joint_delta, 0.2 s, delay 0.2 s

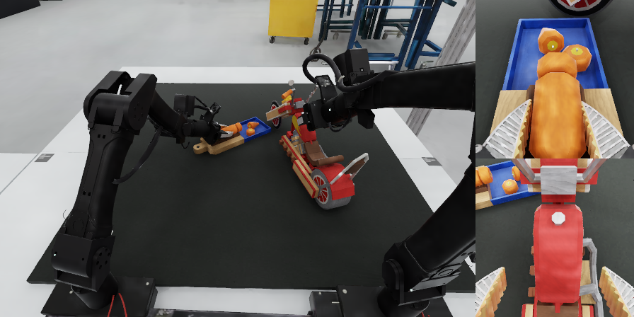R joints 14 87 60 -16 -6 -4, 410 -178 185, 68 25 -69, 33 -94 -2, 65. L joints -11 139 86 22 39 23, 557 78 43, 53 -74 -42, -82 -58 -1, 34. Camera -195 -3 566, 75 4 -66, 4 -100 -1

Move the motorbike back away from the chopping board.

R507518486527520500499 L500500500500500501467
